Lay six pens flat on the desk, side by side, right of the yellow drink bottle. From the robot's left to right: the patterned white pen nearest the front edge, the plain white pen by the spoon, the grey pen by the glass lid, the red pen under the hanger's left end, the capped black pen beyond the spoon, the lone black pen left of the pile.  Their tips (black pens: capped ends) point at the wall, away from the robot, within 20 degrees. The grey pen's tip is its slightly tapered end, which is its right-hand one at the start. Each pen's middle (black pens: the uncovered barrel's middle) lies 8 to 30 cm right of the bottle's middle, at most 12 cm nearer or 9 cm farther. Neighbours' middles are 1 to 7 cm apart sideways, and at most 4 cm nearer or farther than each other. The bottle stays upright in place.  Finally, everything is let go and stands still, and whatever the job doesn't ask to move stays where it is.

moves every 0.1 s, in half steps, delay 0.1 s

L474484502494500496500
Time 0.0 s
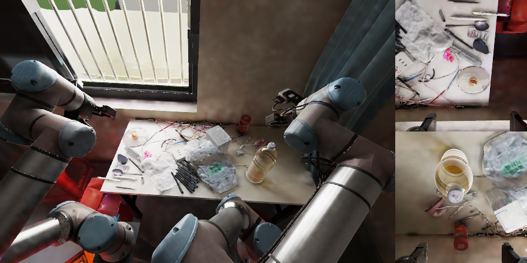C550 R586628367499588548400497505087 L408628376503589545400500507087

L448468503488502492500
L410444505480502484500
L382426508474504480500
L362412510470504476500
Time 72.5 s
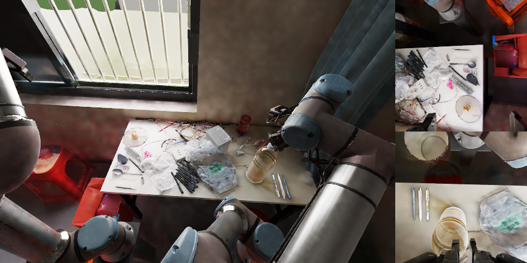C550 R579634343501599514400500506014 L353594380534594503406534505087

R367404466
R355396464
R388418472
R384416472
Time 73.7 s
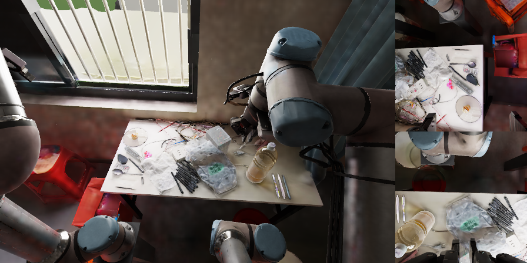C550 R542608335501599514400500506014 L353594380534594503406534505087

R496494498
hold
hold
hold
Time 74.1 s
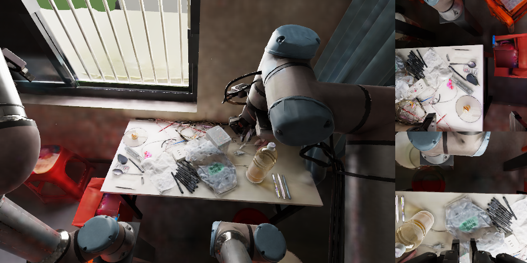C550 R541607334501599514400500506014 L353594380534594503406534505087

R500498504
R498496520500492500500
R495496546498482498500
R489496578498468498500
R482496612498456496500
R472500644498442494500
R459510677498430494500
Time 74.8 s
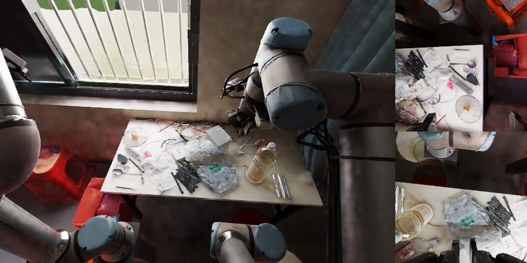C550 R540606342501599513400501495014 L353594380534594503406534505087

R445522705496418492500
R428540729496408492500
R408562750496400492500
R421556695496422494500
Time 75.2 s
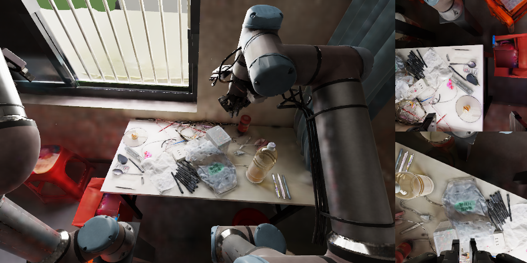C550 R534608366499599511407504463014 L353594380534594503406534505087

R405578704496416494500
R385602712496410492500
R405586668498428494500
R379614684498418494500
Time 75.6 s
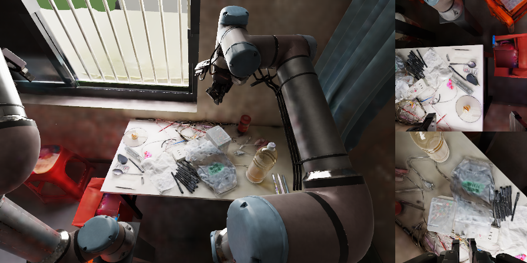C550 R523617391499600509426505432014 L353594380534594503406534505087

R357644692496408494500
R380622652498426496500
R357654662496416494500
R335686661496408494500
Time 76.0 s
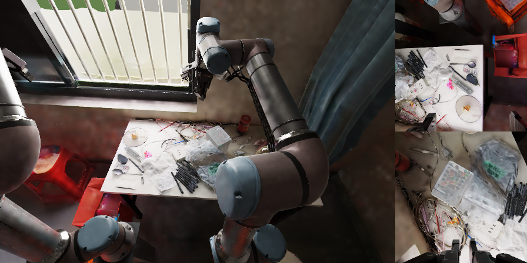C550 R508632413498600507454505411014 L353594380534594503406534505087

R364654626498426496500
R342686627498418496500
R383642588498440496500
R359676588498430496500
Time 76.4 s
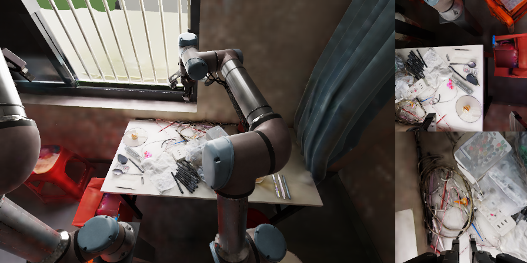C550 R491651429498600505486505401014 L353594380534594503406534505087

R339706585496422496500
R369672566498436496500
R353700560496428496500
R349716550496426496500
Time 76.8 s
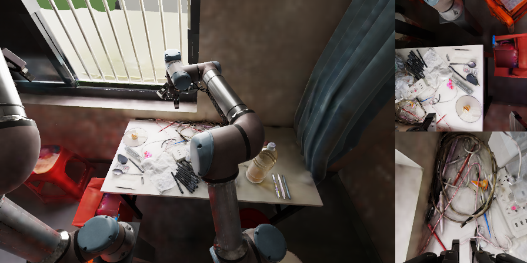C550 R474673439499600503515503401014 L353594380534594503406534505087

R379674536498440498500
R374688526498438498500
R376690516498438498500
R378694508498438498500
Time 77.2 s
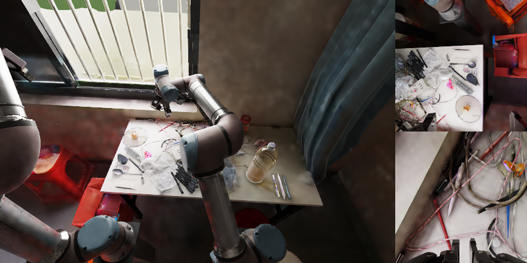C550 R458696444499600501541502409014 L353594380534594503406534505087

R386684502498442498500
R404658498498452498500
R430620495498464498500
R456578497498478500500
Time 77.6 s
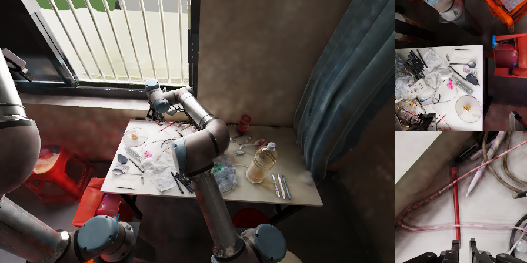C550 R444717445500600500562500421014 L353594380534594503406534505087

R474546496500486500500
R486524498500494500500
R492512500
R496506500
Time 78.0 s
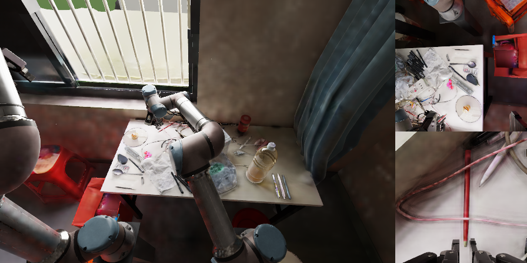C550 R440724444500600500567500426014 L353594380534594503406534505087

R498504502
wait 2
R506506504
R510510506
R516512508
R520514508
R520516508500502500500
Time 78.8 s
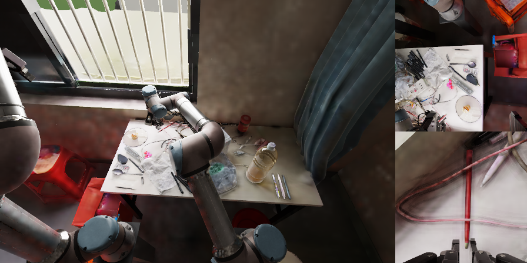C550 R440725445500600500567500426014 L353594380534594503406534505087

R518514508
R516510508
R512510506
R508510504
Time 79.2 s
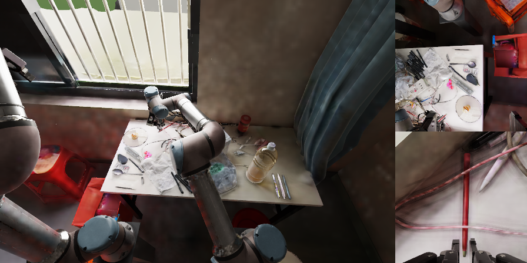C550 R442727446500600500567500426014 L353594380534594503406534505087

R506510502
R504512500
R504512500
R504512500
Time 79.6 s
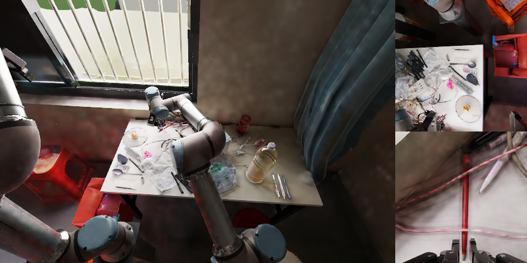C550 R443728446500600500567500426014 L353594380534594503406534505087

R502512500
R502512500
R502512500
R502512500
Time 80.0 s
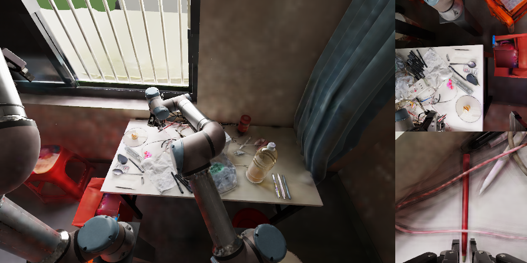C550 R443729446500600500567500426014 L353594380534594503406534505087

R502512500
R502512500
R502512500
R502512500
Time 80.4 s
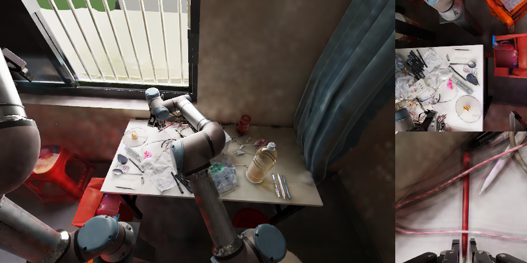C550 R443730446500600500567500426014 L353594380534594503406534505087

R502512500
R502512500
R502510500
R502508500
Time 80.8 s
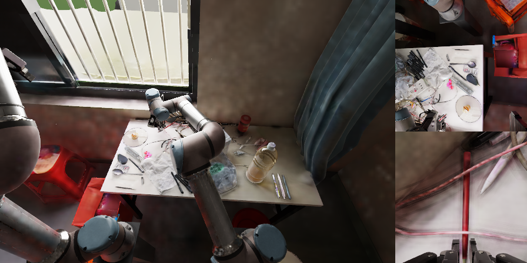C550 R443731446500600500567500426014 L353594380534594503406534505087

R502506498500502500486
R502504498500502500486
R502504498500502500486
hold
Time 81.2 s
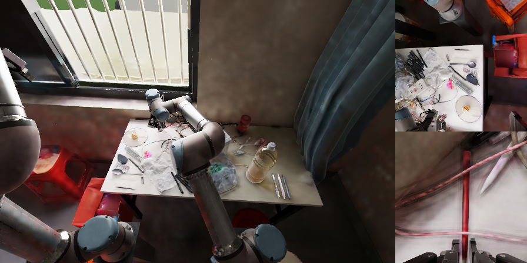C550 R443732446500600500567500425011 L353594380534594503406534505087

R502500500500500500492
R502500500498500500492
R502500500498500500492
hold
hold
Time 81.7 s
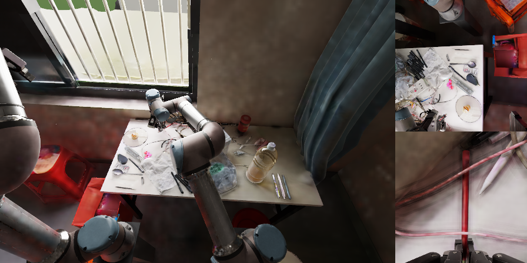C550 R443732446500600500566500425008 L353594380534594503406534505087

hold
hold
hold
hold
